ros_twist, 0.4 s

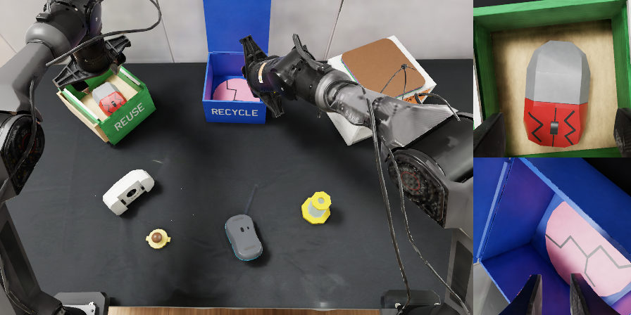R 485 -18 119, 58 28 -77, -66 -40 -64, 17. L 484 309 134, 21 24 -95, 71 -71 -2, 67. Camera -1 -5 718, 44 3 -90, 0 -100 -3

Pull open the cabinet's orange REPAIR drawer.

right_twist: {linear: {x: -0.001, y: -0.005, z: 0.000}, angular: {x: -0.02, y: 0.00, z: 0.02}}
right_gripper: {position: 0.020}
left_twist: {linear: {x: 0.000, y: 0.000, z: 0.000}, angular: {x: 0.00, y: 0.00, z: 0.00}}
left_gripper: {position: 0.067}
